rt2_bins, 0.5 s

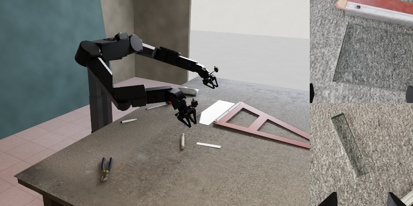R 641 -92 113, 61 -4 -79, -18 -98 -9, 44. L 473 598 119, 74 -1 -68, 11 -99 13, 86. Camera 1326 -1475 791, -52 78 -34, 83 56 0

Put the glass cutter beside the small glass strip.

0 92 132 111 143 146 57 132 128 128 128 128 128 128 37
